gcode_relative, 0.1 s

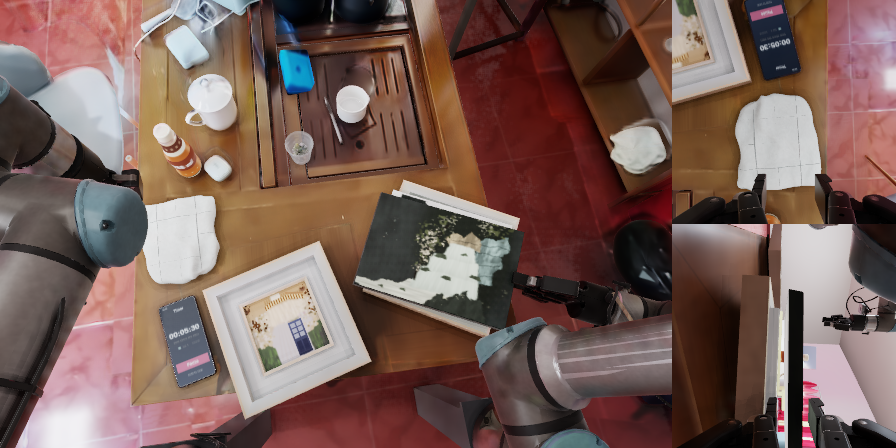R 289 -362 70, 43 90 -2, -2 4 100, 29. L 473 318 233, 0 0 -100, 0 100 0, 43. Camera 201 0 851, 30 -4 -95, -13 -99 0

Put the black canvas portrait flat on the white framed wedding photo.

T1 G91 G1 X0.6 Y0.3 Z-0.1 A0.0 B0.0 C0.0 S29.1
T2 G91 G1 X0.0 Y0.0 Z0.0 A0.0 B0.0 C0.0 S43.9
